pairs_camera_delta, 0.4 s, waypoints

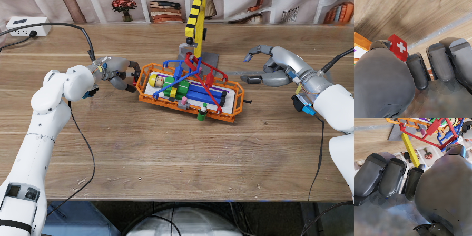R 185 -128 812, -76 16 63, -25 83 -50, 54, tips -40 -138 230, -35 -200 231, -10 -145 132, 11 -149 125, 27 -153 115. L -138 -117 1009, 39 46 80, -1 -87 50, 36, tips -30 143 236, -30 189 236, -4 146 139, 19 148 135, 33 153 123. Camera 879, 0 -52 -86

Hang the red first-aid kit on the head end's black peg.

R: position x=+0 y=+0 z=+0 grip=+2 thumb thumb_x=+0 thumb_y=+0 thumb_z=+0 index index_x=+0 index_y=+1 index_z=+0 middle middle_x=+0 middle_y=+0 middle_z=+0 little little_x=+0 little_y=+0 little_z=+0 | L: position x=+8 y=+8 z=+8 rotation rx=-0.1 ry=+0.1 rz=+0.0 grip=-36 thumb thumb_x=+0 thumb_y=+0 thumb_z=+0 index index_x=+0 index_y=+0 index_z=+0 middle middle_x=+0 middle_y=+0 middle_z=+0 little little_x=+0 little_y=+0 little_z=+0
